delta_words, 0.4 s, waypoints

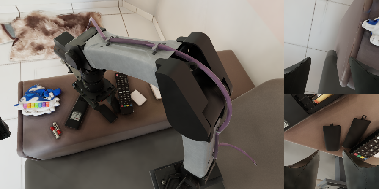R -47 535 220, -1 100 -1, 71 2 71, 40. L -349 539 120, -32 76 57, 87 -1 49, 68. Camera 586, 14 89 44, 99 -16 0

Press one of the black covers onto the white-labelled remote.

R down 2 near 1 tipaway 1 ccw 1 open 1 L left 13 up 24 away 14 tipaway 4 ccw 1 tipleft 2 close 1
